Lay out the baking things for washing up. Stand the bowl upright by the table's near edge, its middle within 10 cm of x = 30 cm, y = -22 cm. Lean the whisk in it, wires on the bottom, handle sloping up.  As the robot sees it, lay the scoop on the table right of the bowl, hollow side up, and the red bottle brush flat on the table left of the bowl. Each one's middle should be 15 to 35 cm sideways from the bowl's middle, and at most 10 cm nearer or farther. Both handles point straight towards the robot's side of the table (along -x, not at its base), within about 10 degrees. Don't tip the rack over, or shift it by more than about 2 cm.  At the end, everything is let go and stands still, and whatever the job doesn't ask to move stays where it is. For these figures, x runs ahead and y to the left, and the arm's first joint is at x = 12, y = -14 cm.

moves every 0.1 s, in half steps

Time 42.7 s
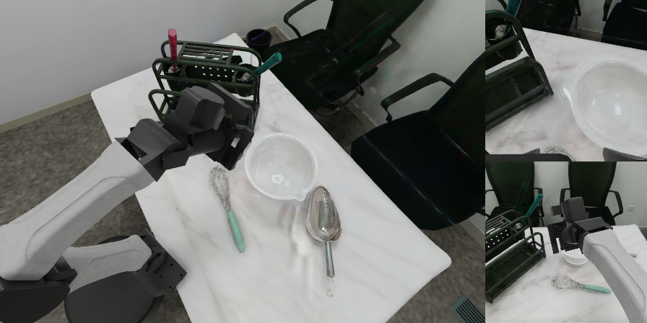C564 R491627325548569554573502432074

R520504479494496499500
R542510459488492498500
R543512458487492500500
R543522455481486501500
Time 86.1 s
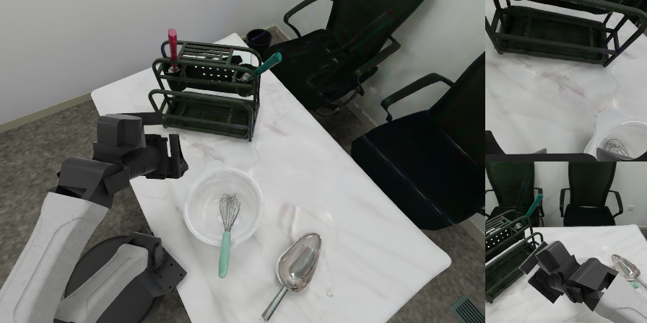C564 R456636316526573563596479484059

R498446579536490513500
R497444578536490513500
R498442583538490514500
R499444577536492513500
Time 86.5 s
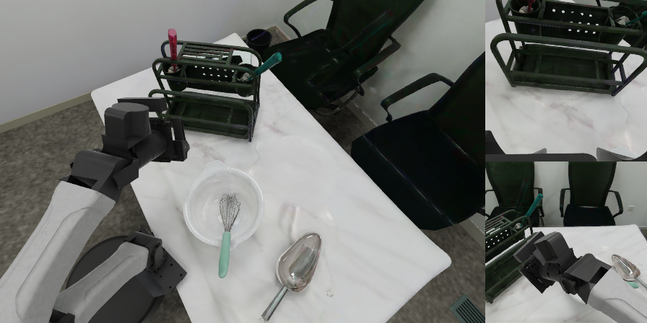C564 R456632329518562576598488486059

R498444576535492515500
R497442580538492518500
R498448572533494518500
R496448571534494521500
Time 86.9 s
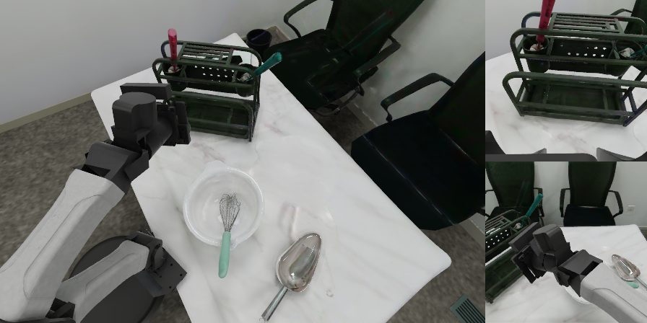C564 R456626342511549587599496490059

R496444575536494522500
R497450564530494521500
R495456563529494522500
R496444571533492523500
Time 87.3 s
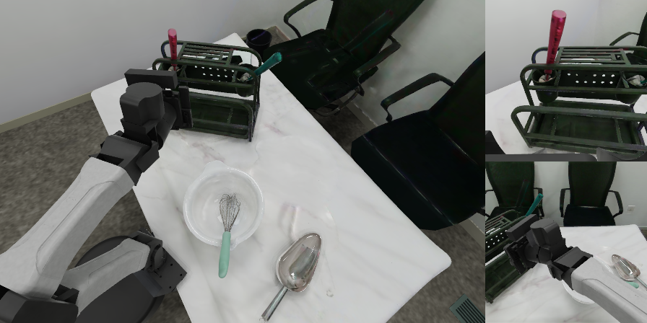C564 R455620354503533594600505495059

R497448560530494521500
R495448563530492525500
R494432574538490527500
R493424580540490531500
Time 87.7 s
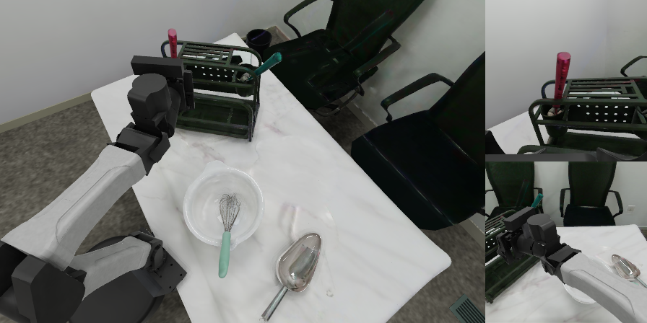C564 R454613366496514599599514502059

R492420578539488533500
R495434552527492526500
R496448525516494517500
R500454509510498510500
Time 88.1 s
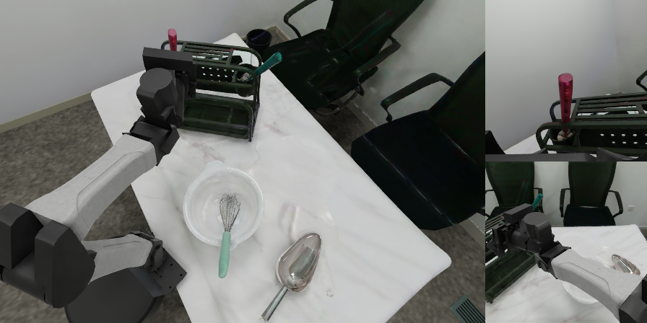C564 R452609373491504599597524508059

R502454508511500506500
R507454508512500504500
R507454508510502503500
R508464507508502502500
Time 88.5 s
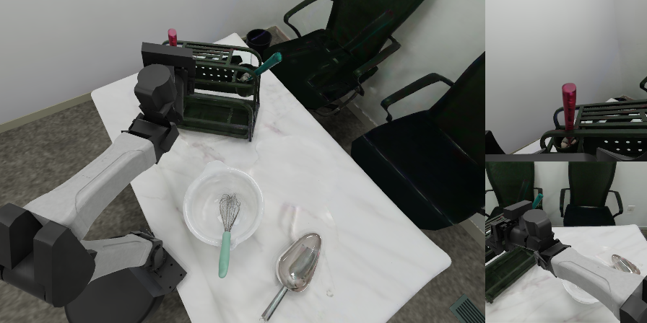C564 R452605374490500599596526510059

R507482504
R506496501
R505500503
R504500502
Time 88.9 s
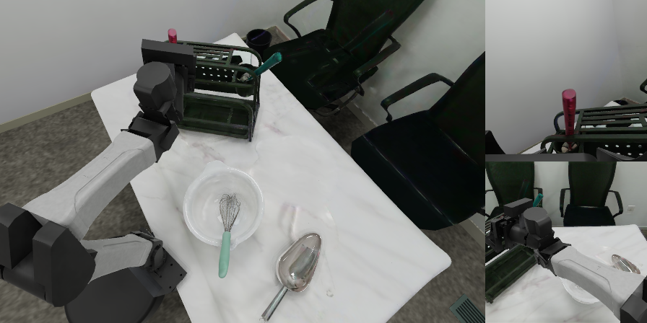C564 R452604375490499600596527510059

hold
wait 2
R495498529507500499500
R491500559513500498500
R489508553506500501500
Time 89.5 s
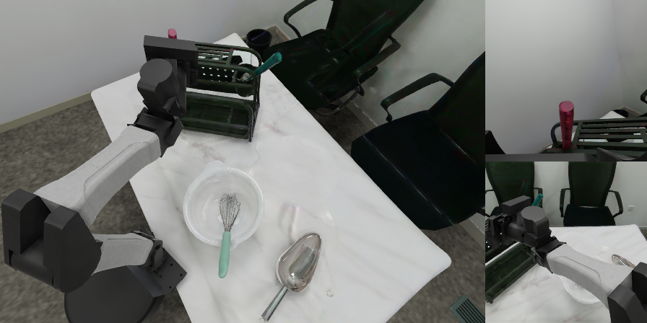C564 R454602380491493599596524511059

R482516554503502504500
R479504555506502501500
R480496550506502501500
R482500545
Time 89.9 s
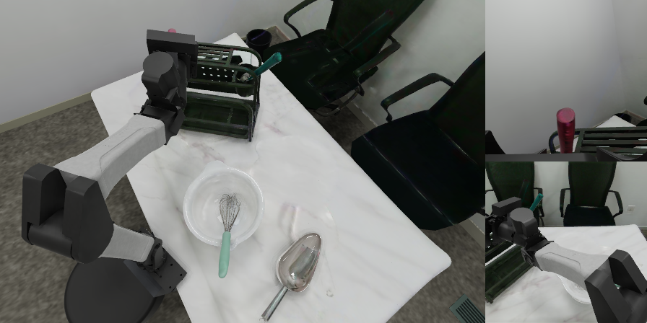C564 R452603389491491599596524511059

R485500540502502501500
R485498535
R484502530
R484502525
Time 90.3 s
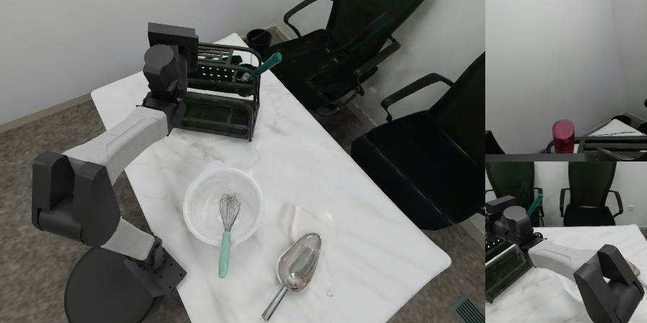C564 R452603394492490599596524510059

R483500523
R484500521
R482504520
R482508520
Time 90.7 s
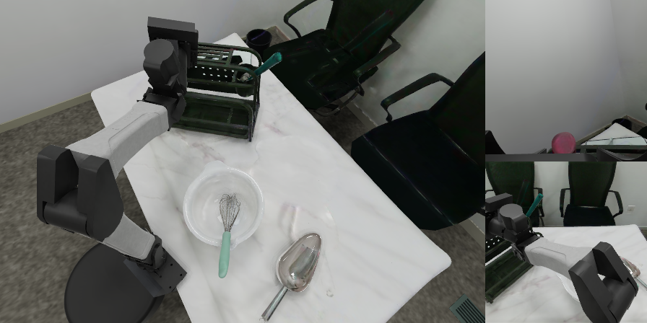C564 R452601397492488599597524510059

R483510516
R484512509
R485512506
R484512505
R484510505
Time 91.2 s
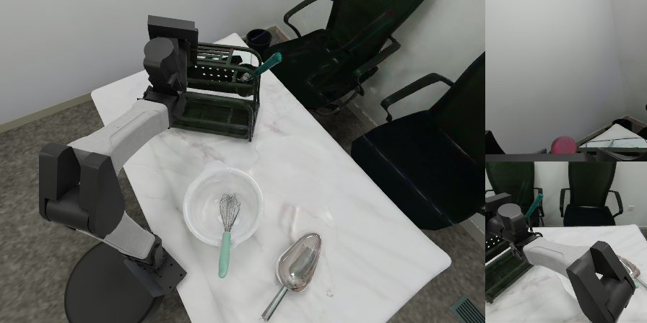C564 R452601398492488599597524510059

R484512505
R486510504
R494508503
R499504502
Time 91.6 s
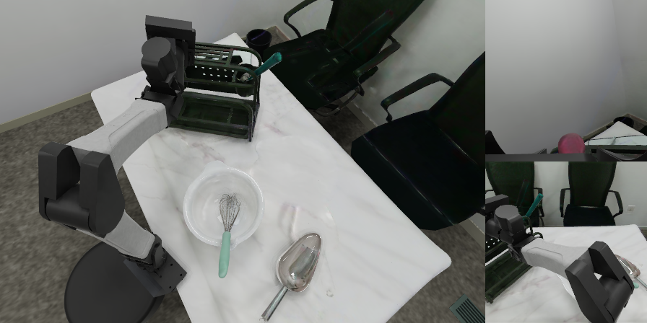C564 R450602399492490599596525511059

hold
hold
hold
R498500499500498500460
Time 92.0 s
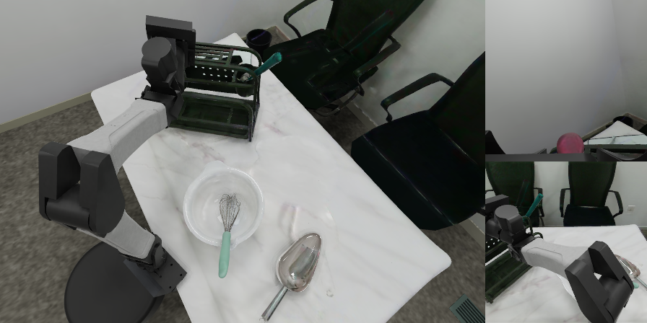C564 R450603399492490599596525510052

R500500500500498500460
R498500499500498500460
R498500499500500500477
R504502500501500498482
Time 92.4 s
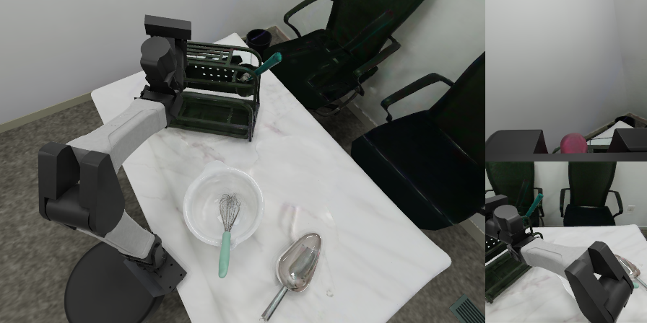C564 R449602399491490599596525511018

R505502498501502498483
R503502499500500500483
R491488513492500493490
R480472525483500486490
R472456535477500479490
R466444538480498473490
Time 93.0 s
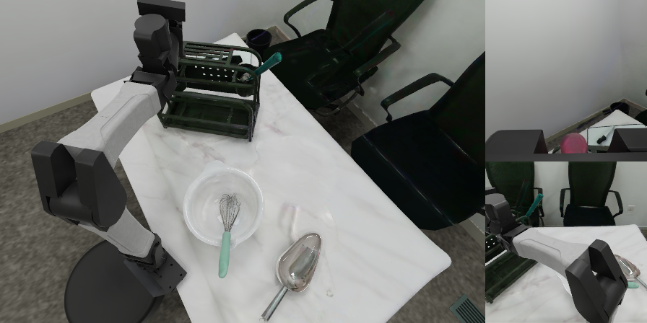C564 R446601402490505599597522509018

R466432534488494471490
R468428530493490471490
R470430518497482471490
R469434511501474473490
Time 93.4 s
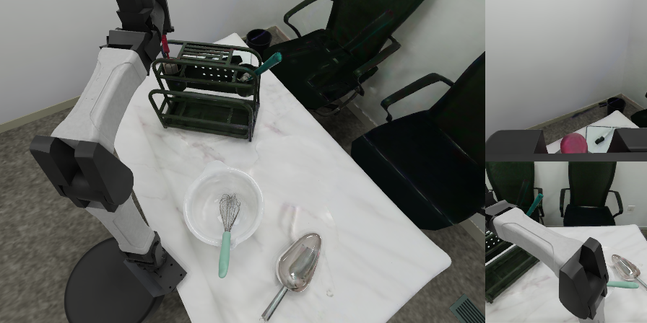C564 R442591407486516598599510513018

R472434494507468474490
R468432483514462478490
R472426464522462480490
R476422451529464484490
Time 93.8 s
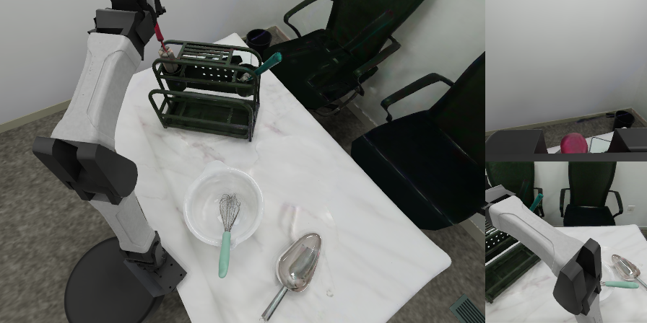C564 R437581405471512595596498529018

R490416435535468485490
R494404415541470488490
R491398402541470488490
R486400399540468490490
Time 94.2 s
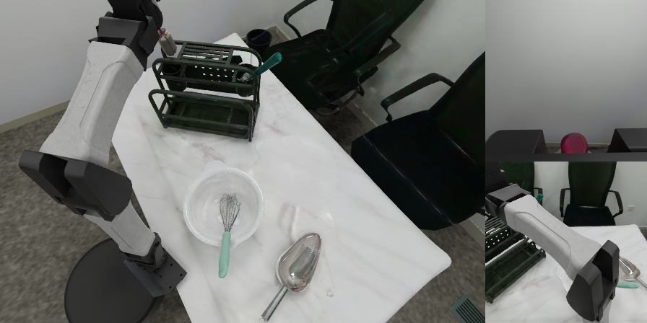C564 R437567397459493591590484540018

R485436426526476494490
R488476450509484496490
R490502472498490499490
R496510482497494501490
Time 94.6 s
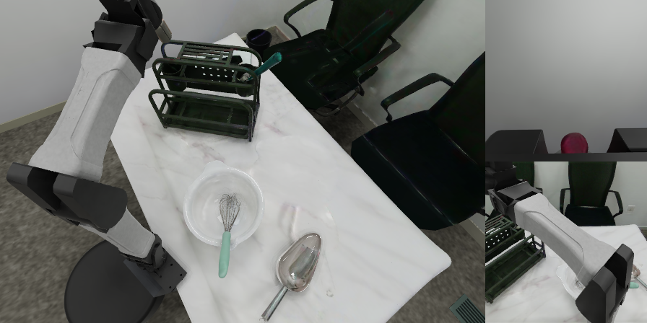C564 R436560392452486587587478544018

R498508483
R500506484
R501496482
R501484482
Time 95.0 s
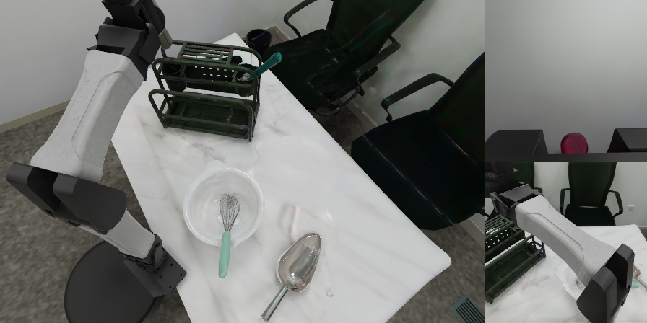C564 R436563391451488586586479546018

R499484486
R498490492
hold
R502508505
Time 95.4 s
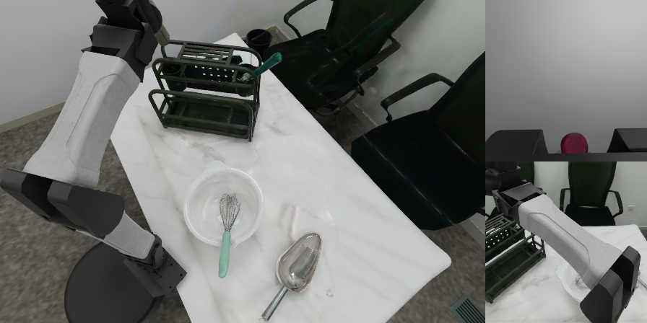C564 R436560389451486586586478546018

R503508506
R502506505
R502506505
R502506505
R502506505
R502506505
R502506505
R500504504
R496494486500500487490
R491482470501500473490
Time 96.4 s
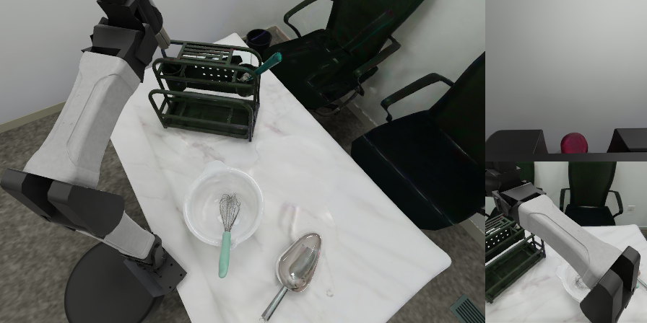C564 R436564389451491587586480547018

R485470449507498458490
R479440430521494445490
R470446413523490440490
R465454404524488435490
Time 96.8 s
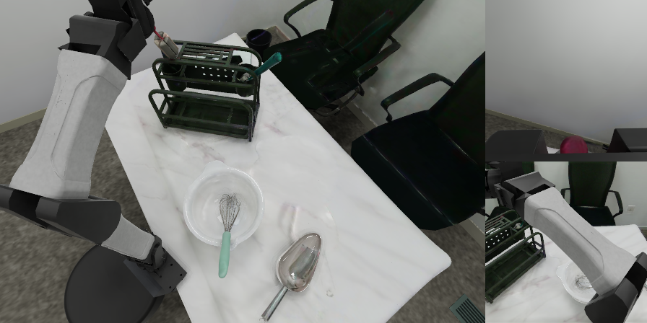C564 R436567380450507586580466549017

R465470404521484436490
R466484411518482437490
R474480438520486450490
R478492445518484453490
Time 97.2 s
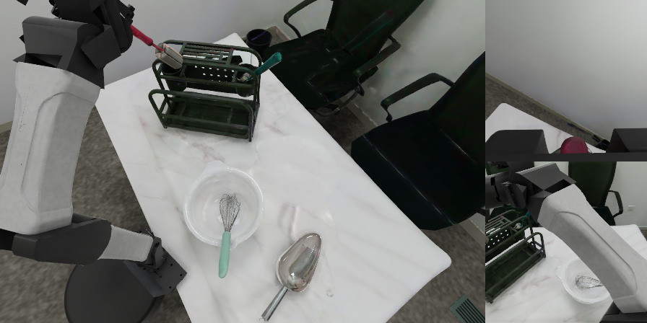C564 R433570369447519583567450555017

R479512438511486454490
R482520445507488458490
R483528448506488455490
R487540448504488454490
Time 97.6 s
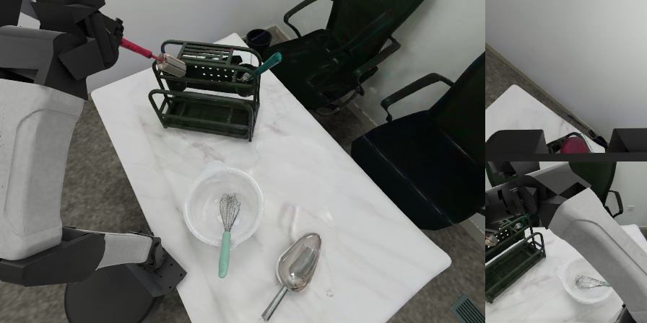C564 R431576358446531578551439560017

R490542451502488458490
R492544452502488458490
R492548448501486455490
R493548451500488459490
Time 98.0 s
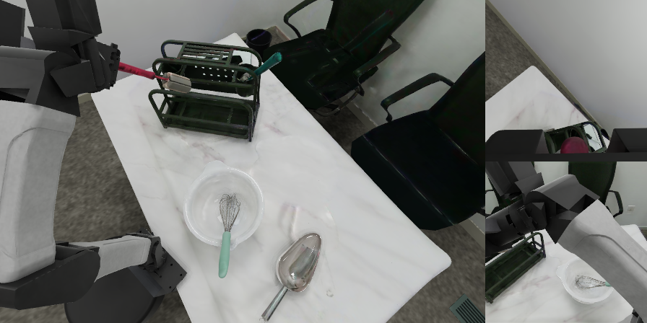C564 R429586350447544572536435567017

R493548453500486457490
R496556452499486456490
R497554455498486458490
R500556454498486458490
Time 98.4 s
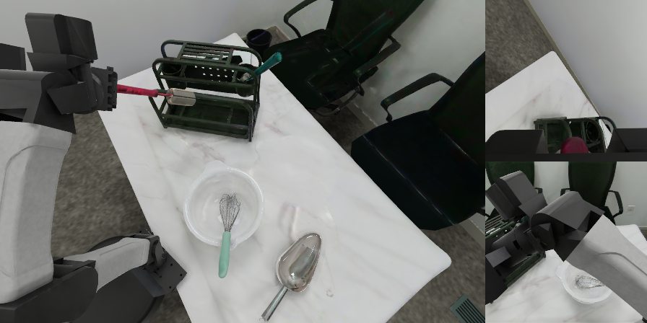C564 R428596343451556566520433572017

R501560455496484457490
R501558455495486459490
R504560459495484459490
R505566457496484457490
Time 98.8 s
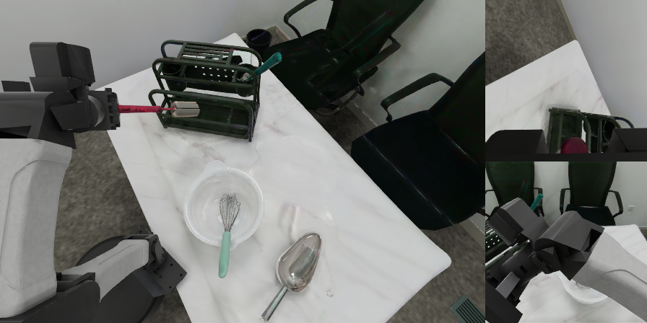C564 R428607336456568559503435576017

R506562460494484460490
R507562463494484460490
R508566464495482459490
R507562465494484460490
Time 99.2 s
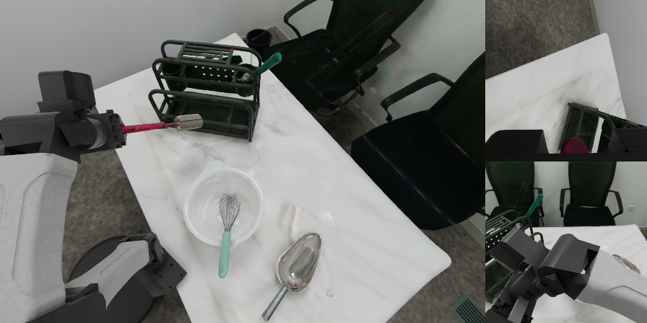C564 R428619330464578551486442580017

R508560468495482459490
R510564469495482459490
R512558473496484461490
R514558478499482461490
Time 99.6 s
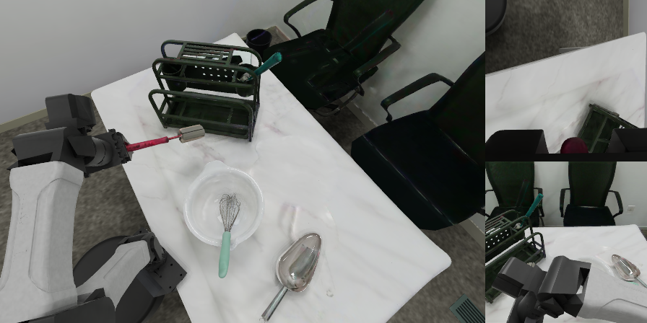C564 R428631324473587542469451582017

R513560480499480461490
R513554480498482462490
R514558483496480461490
R515560485499478461490
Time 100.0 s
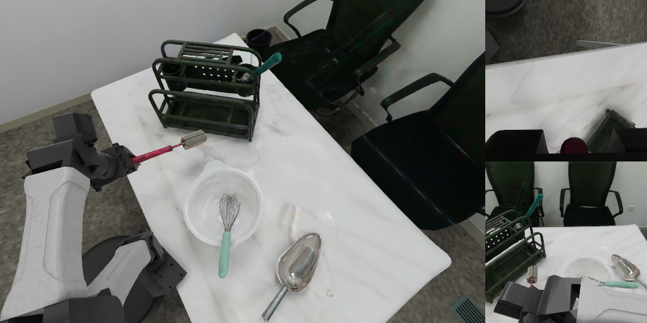C564 R429642320484592535455461580017

R515554485498480465490
R514556487498478462490
R514560491499476461490
R514554491497478464490
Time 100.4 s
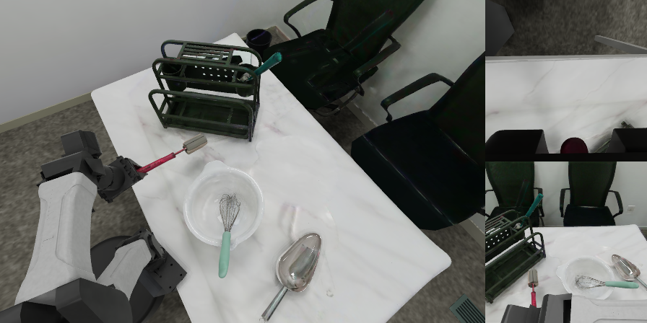C564 R430653317496595531441473576017

R518560492493478462490
R516564495494476460490
R514554496494478465490
R516552495494478465490
